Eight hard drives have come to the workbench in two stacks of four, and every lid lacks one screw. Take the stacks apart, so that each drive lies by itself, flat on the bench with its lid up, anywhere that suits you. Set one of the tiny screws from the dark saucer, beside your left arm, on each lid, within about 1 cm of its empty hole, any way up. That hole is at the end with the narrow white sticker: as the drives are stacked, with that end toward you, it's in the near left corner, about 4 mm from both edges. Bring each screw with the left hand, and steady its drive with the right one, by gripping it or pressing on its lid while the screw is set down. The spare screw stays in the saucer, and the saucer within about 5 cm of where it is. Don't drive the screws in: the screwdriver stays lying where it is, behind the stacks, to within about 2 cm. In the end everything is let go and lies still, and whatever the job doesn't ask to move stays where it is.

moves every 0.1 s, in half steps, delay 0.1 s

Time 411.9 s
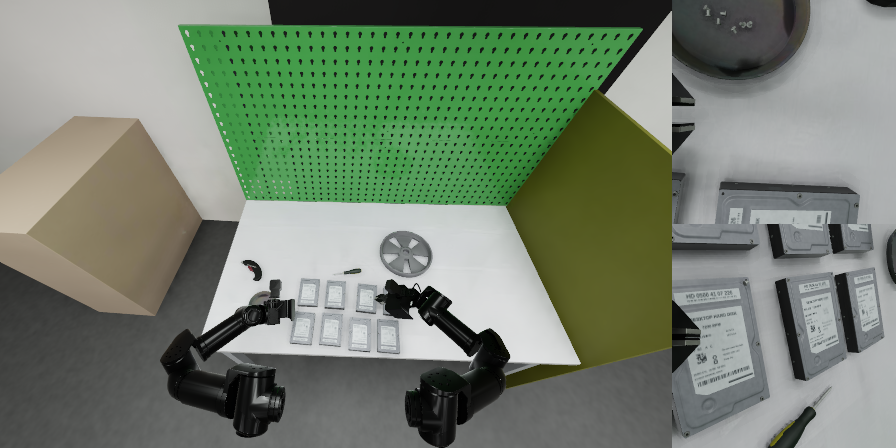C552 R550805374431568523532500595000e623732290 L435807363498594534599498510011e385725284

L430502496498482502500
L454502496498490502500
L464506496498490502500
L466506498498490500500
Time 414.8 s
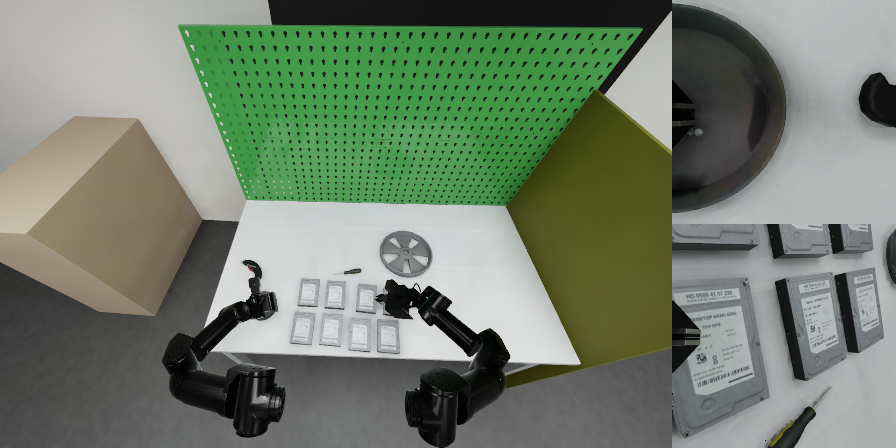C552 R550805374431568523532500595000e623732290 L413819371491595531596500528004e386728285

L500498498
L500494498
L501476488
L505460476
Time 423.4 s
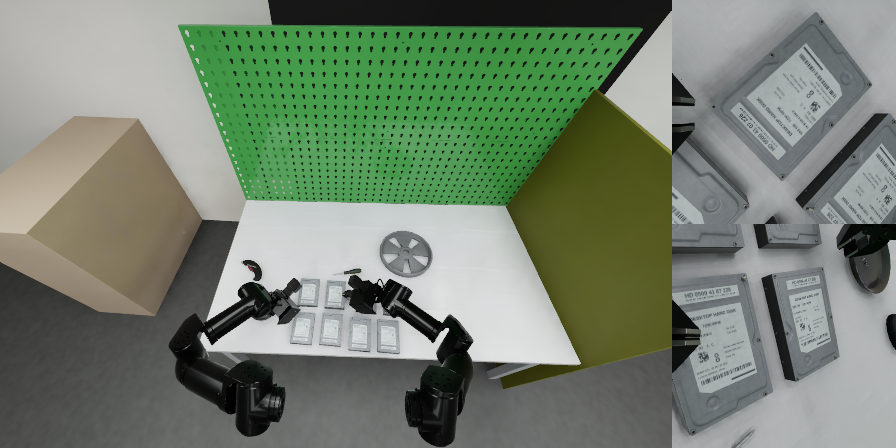C552 R512804379431568523532500595000e602742304 L449807367528593526569500427012e388723294

L423502488
L423502488498496504500
L421502488496496504500
L425502490
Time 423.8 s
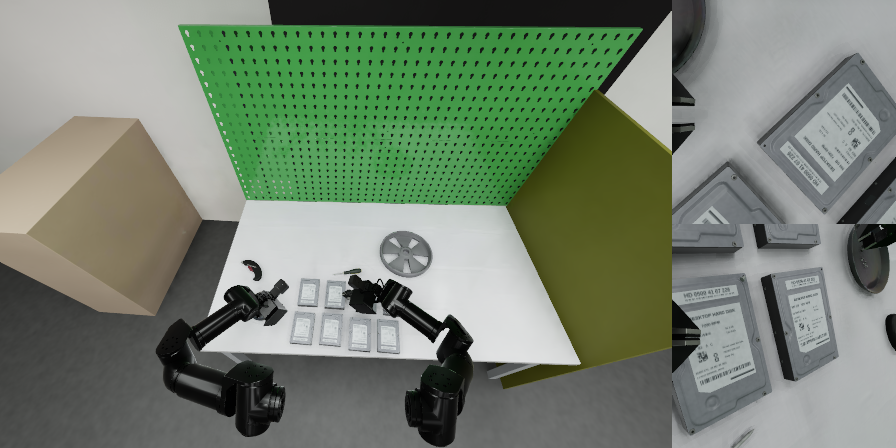C552 R512804379431568523532500595000e602742304 L435807365526593525570499429012e383717289

L421502490498496504500
L425504490498496504500
L452502492
L462504492
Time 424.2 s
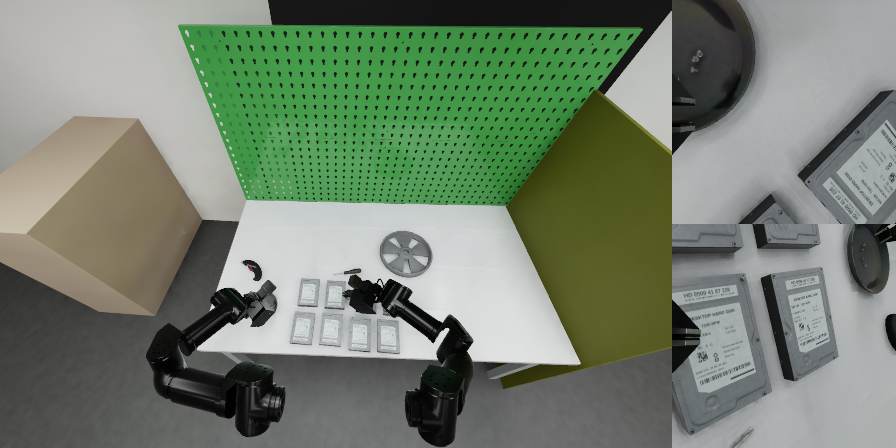C552 R512804379431568523532500595000e602742304 L422807363524594524572500430012e381713285

L464506494498500502500
L458508494
L468506496
L480504495
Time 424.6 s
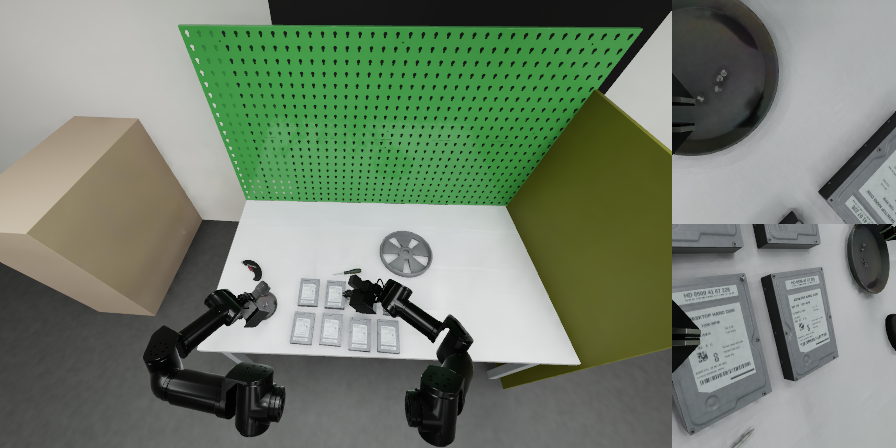C552 R512804379431568523532500595000e602742304 L416808363524594524571500430012e380711284

L484508495
L486510497498498500500
L484512497
L488512497
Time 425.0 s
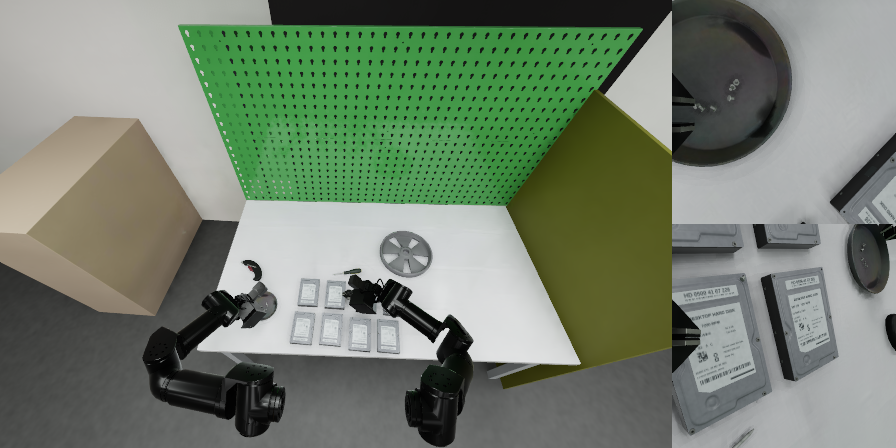C552 R512804379431568523532500595000e602742304 L413810362523594523572500431012e380711283

L492514496
L490514497
L494508496
L498502498
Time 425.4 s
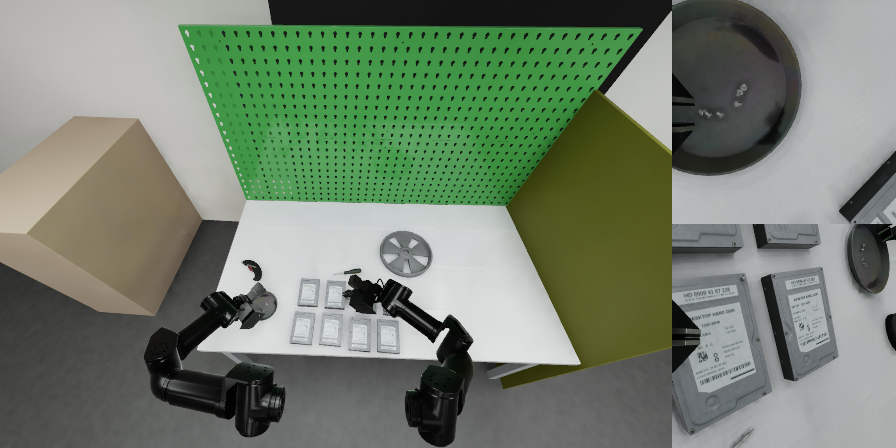C552 R512804379431568523532500595000e602742304 L411812362523594523572500431012e380712283

hold
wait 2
L515508515
L532514530
L538514534
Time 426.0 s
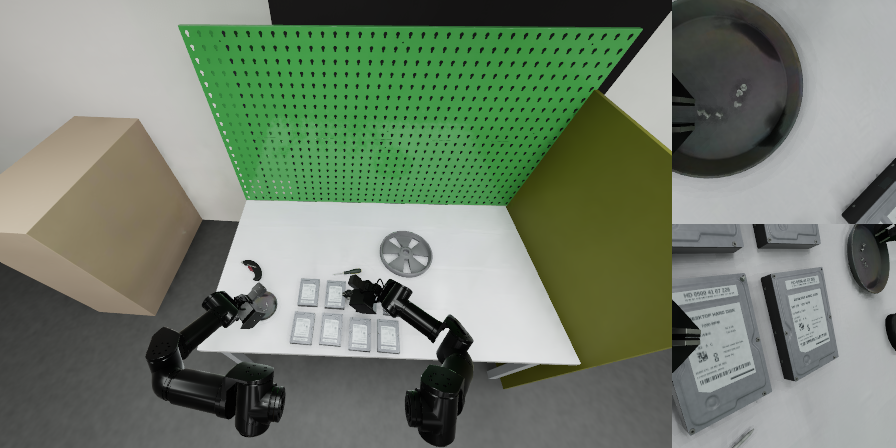C552 R512804379431568523532500595000e602742304 L414814364523595522572499431012e382714285

L528514533
L513518519
L506520510
L500516504
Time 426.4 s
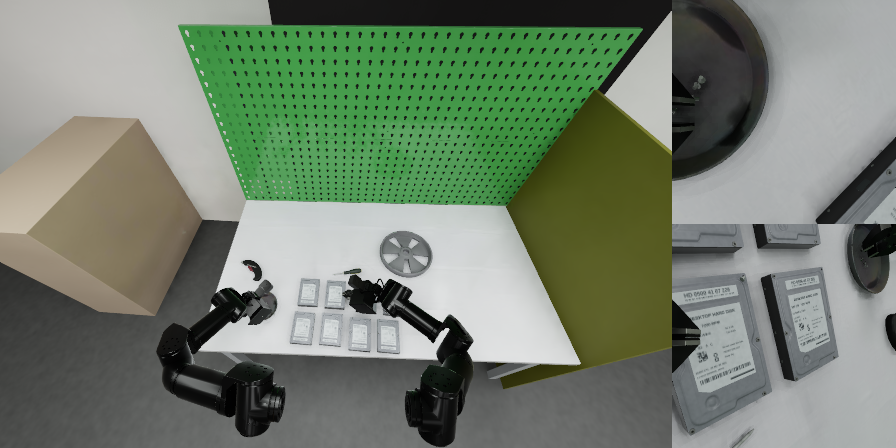C552 R512804379431568523532500595000e602742304 L418817368523594523572499431012e384719289

L498512500
L498506500500500502488
L500504500500500502488
L500502500500500500495
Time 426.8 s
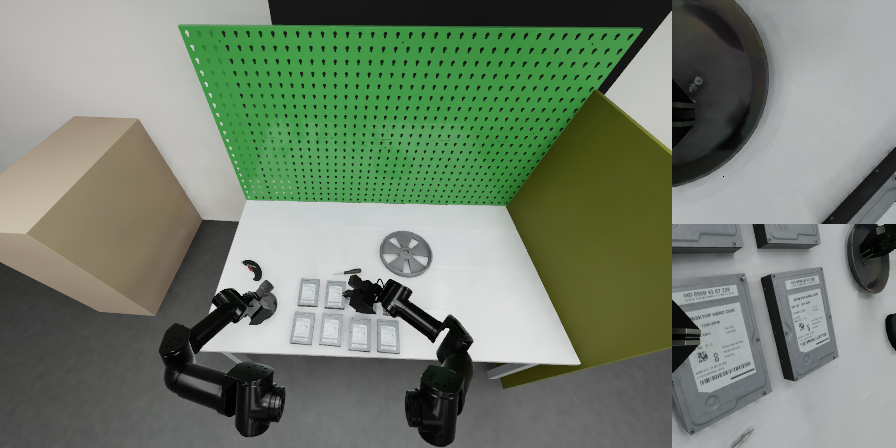C552 R512804379431568523532500595000e602742304 L417819368523595523572500431004e384720289

hold
L500498498
L500494498
L491476488
L479460481
L467456476
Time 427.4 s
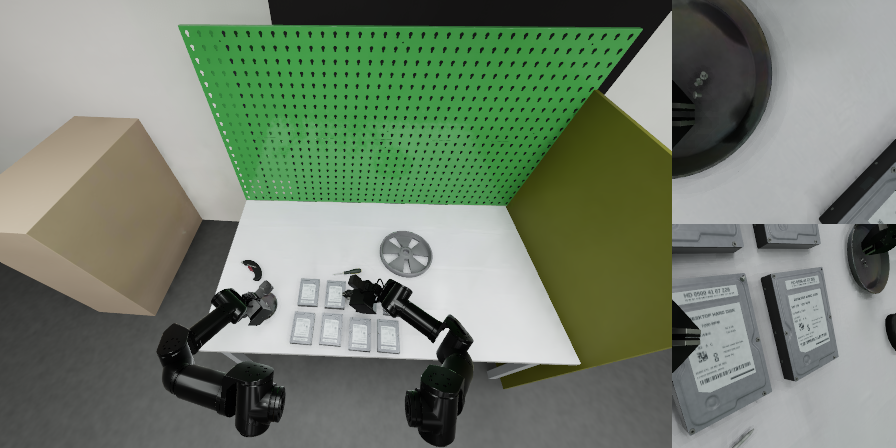C552 R512804379431568523532500595000e602742304 L416815366523595523572499431004e383717287

L465458472
L477476481
L492492494
hold
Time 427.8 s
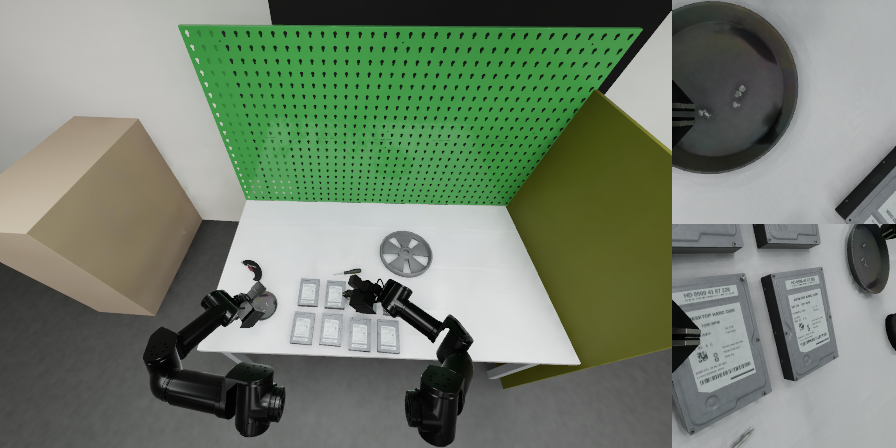C552 R512804379431568523532500595000e602743304 L412810362523595523572500431004e380712283

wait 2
R480502497500504500500 L524490507502506498497
R460504494500508500500 L549484512502512498497
R439504487500508502500 L567484517504518496497
R431504485500510502500 L575488518504520496497
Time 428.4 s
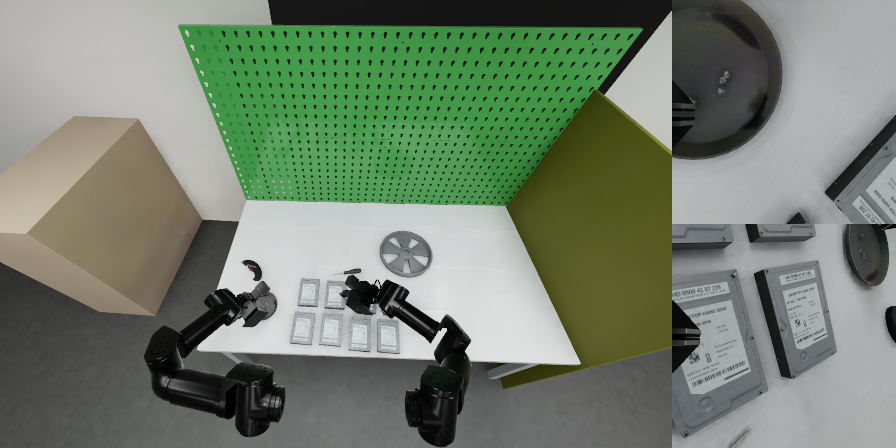C552 R506805379433569528537499593000e599744304 L419808364526594522567499425004e381713285

R429504484498510502500 L575494518504518496497
R429502484498508502500 L577496518504520494497
R429502486500510502500 L575498518502520496497
R429502486500510502500 L575498516502518496497
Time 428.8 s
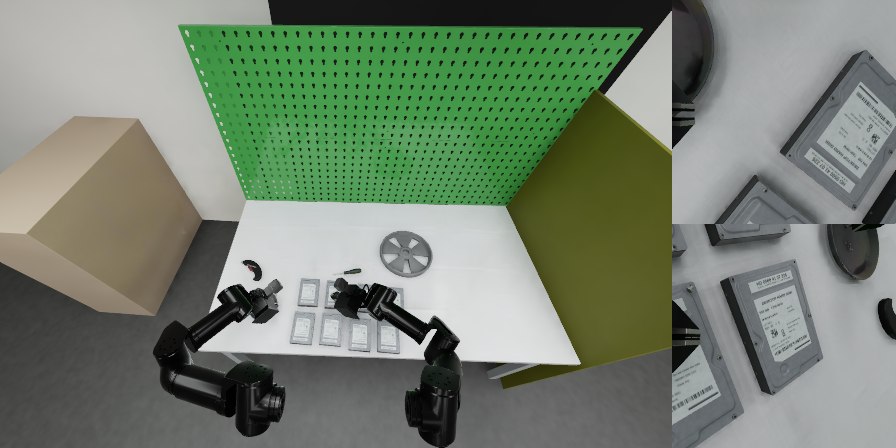C552 R495806378436569534546499589000e591749305 L434808367531593520556499417004e384718290

R429504482498510504500 L577498516504520494497
R433504483498510504500 L569498515504518496497
R455504486 L545500510502512498497
R461508488498504502500 L537502510500510498497
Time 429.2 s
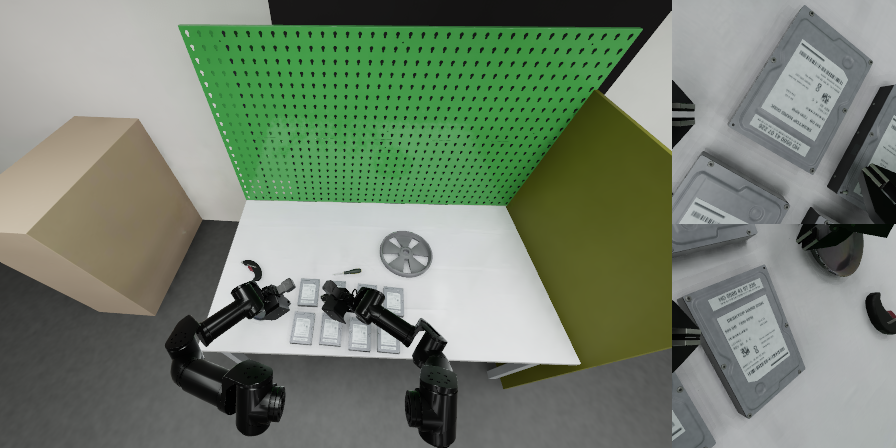C552 R483806375437568537551500586000e582752304 L447807370536592518545500411004e388722295

R470514496 L535504510500510498497
R465516490498504500500 L538504508502510498497
R472512493 L530504506502508498497
R480508491 L516502503
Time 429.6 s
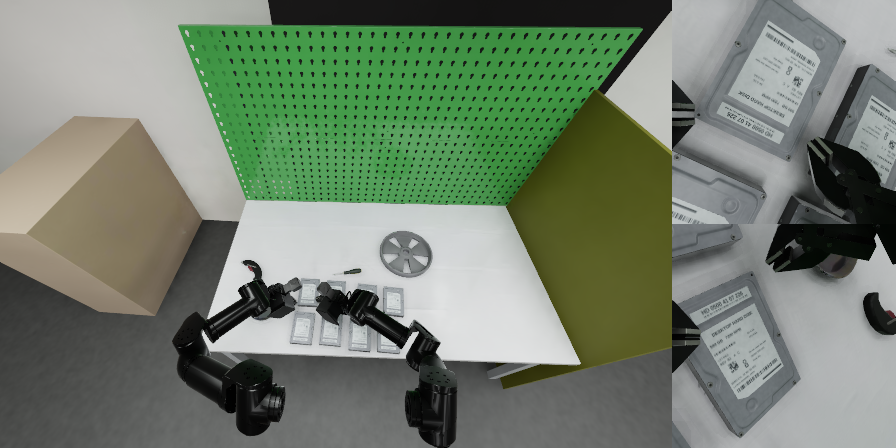C552 R478809375438568539554500584000e578754304 L454808371538591516539500408004e391725298

R488508495500502500500 L510506503
R490512497 L508510504500502500497
R490512495e496496506 L512512503
R490512495e498494508 L510512503500504500497
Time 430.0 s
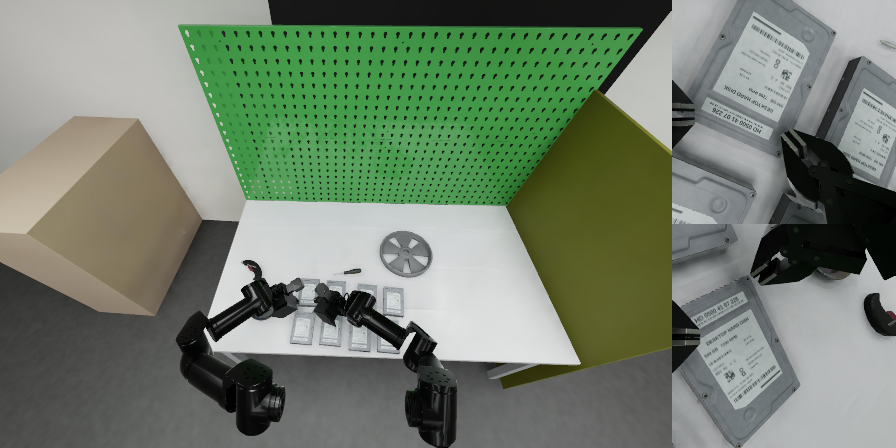C552 R476810374439568540555501584000e576755304 L456810372539591516538499408004e392726300

R492510498 L510510503
R494508502500502500500 L510510503
R492506498 L508508502500502500497
R494504496 L502504502
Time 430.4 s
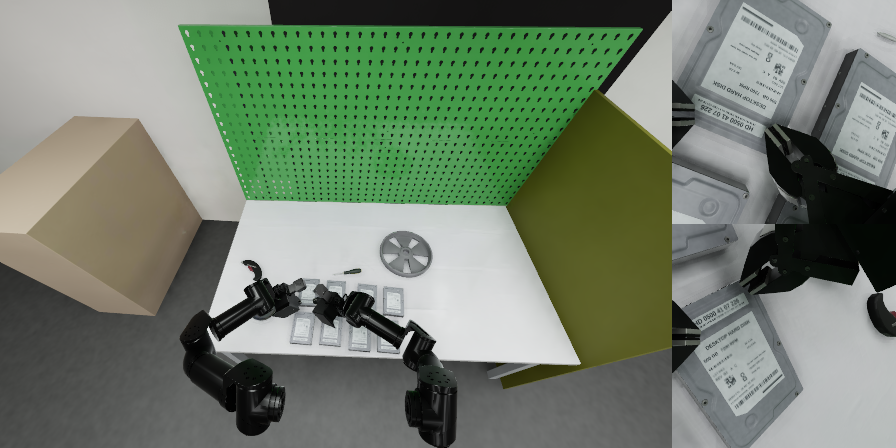C552 R476812374439568540555501583000e575754304 L458811372539591515537500407004e393727301

R498502496
R498502498
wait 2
R498500498
R498500498
hold
R494502502 L498502504
R492504506 L496506508
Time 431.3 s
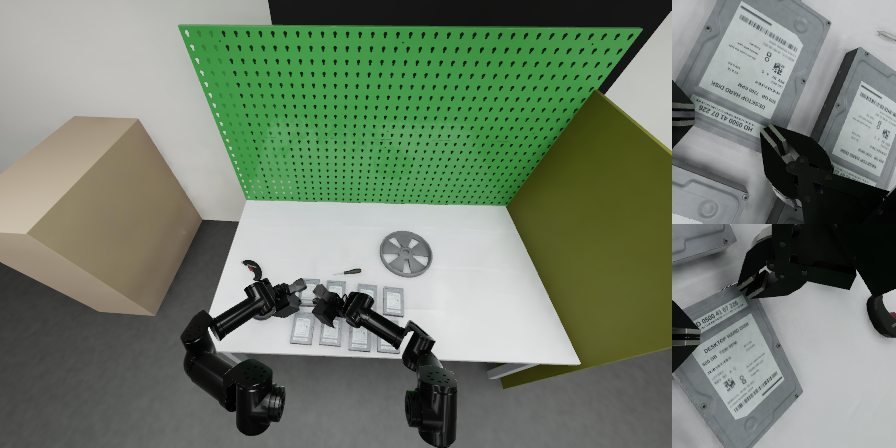C552 R475812374439568540556501583000e574754304 L458812373539591515536499407004e394728301

R494504504 L496506506
R498500504 L498506502
R500502502 L500504500
L500504500
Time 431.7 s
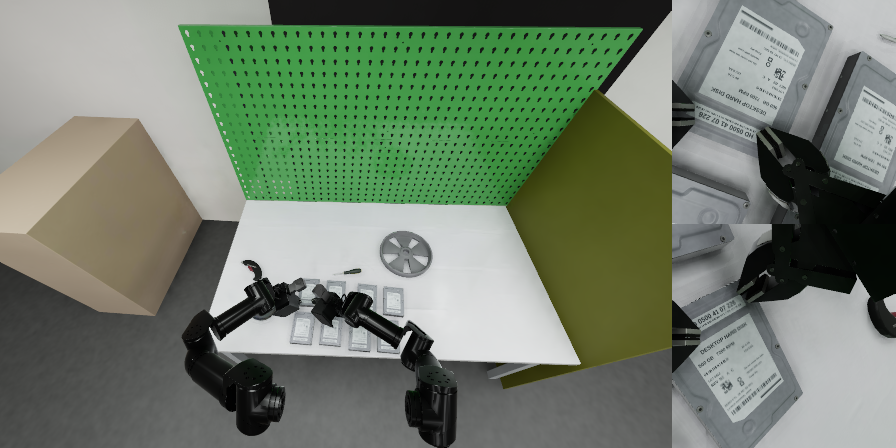C552 R474813375439568540555501583000e573754305 L457812374539591515536500407004e394728301

R500502500e505490512 L500504500
R500504500e505490512 L500504498
R504504504 L500504498500500500514
R506506504 L500504498500500500508
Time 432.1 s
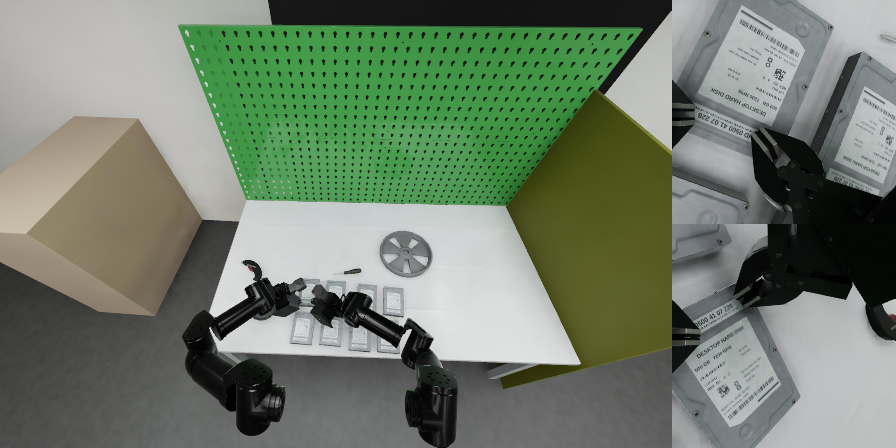C552 R473813375438568540555501583000e573753306 L458813374539591515536500407006e394728301

R506506502 L500502498500500500505
R506506502
R506506502 L500492500
R506506502 L500484500
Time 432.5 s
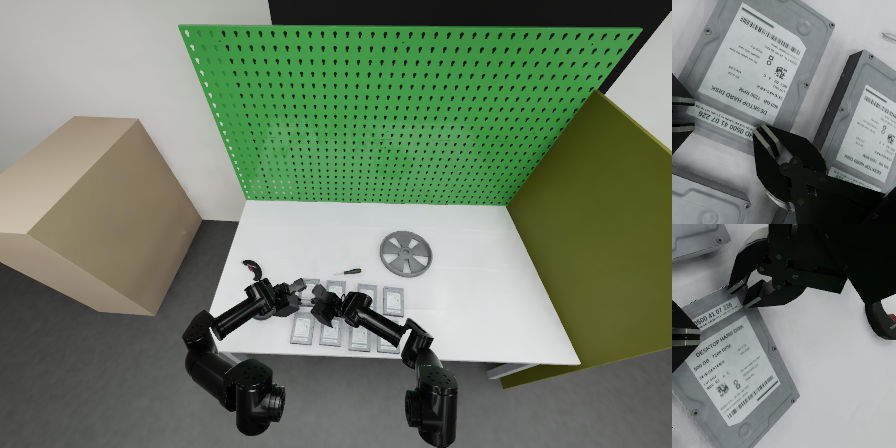C552 R473813375438567540555501583000e574753306 L458813373539591515536499407012e394728301

R506506502e507490512 L480476497500496500500
R506506502e507488512 L460472494500492502500
R514482499 L439476491500488504500
R518460495 L435482487498486504500
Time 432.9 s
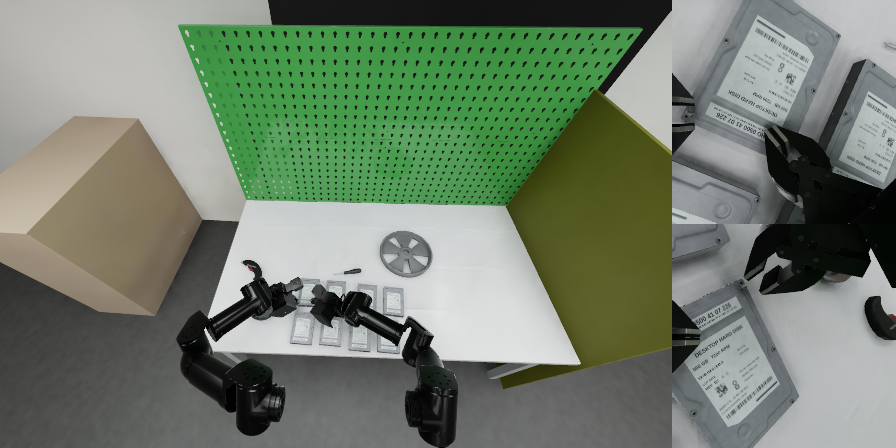C552 R474813374439568540555501583000e575752307 L452808372538591516540499408012e391724298

R522450491 L431490485498486504500
R523450489 L433496485498486504500
R518474493 L433500483498486504500
R508490500 L433500483498486504500
